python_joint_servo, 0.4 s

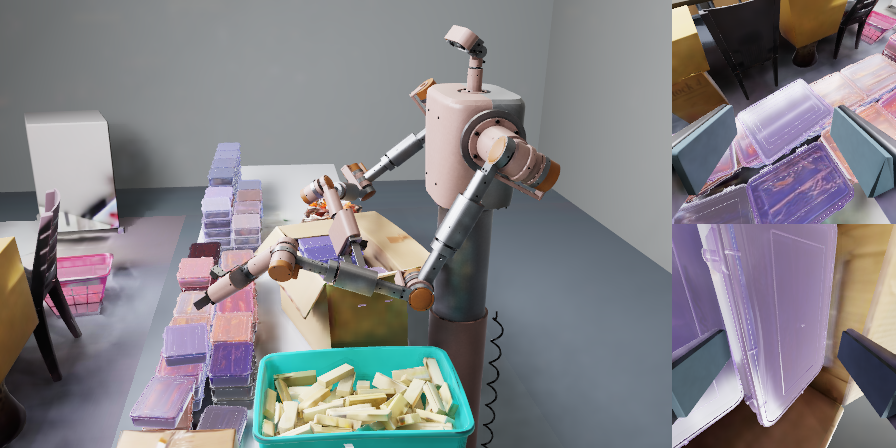R joints 141 -85 -143 -79 81 78 -141, 325 73 267, -22 71 -67, -16 65 74, 76. L joints -118 -89 96 -80 155 -60 -153, 725 250 284, 68 -40 -61, -51 -86 -1, 65. Camera 563 1774 1029, -10 -93 -34, -99 10 0
right.servo_j([2.455, -1.481, -2.488, -1.387, 1.420, 1.357, -2.453])
right.gripper.move(0.076)
left.servo_j([-2.055, -1.557, 1.679, -1.400, 2.698, -1.044, -2.672])
left.gripper.move(0.065)

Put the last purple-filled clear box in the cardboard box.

right.servo_j([2.456, -1.498, -2.493, -1.382, 1.412, 1.352, -2.444])
left.gripper.move(0.064)
